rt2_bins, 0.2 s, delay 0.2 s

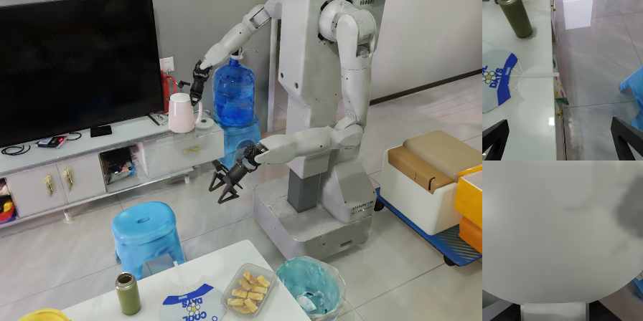R 372 -579 209, 25 -14 -96, -47 -88 1, 32. L 604 264 250, 79 3 -62, -4 -99 -11, 89. Base. Camera 1078 1434 1270, -37 -74 -56, -90 44 0

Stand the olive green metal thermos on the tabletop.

0 128 128 128 128 128 128 255 128 128 128 128 128 128 3 136 126 131
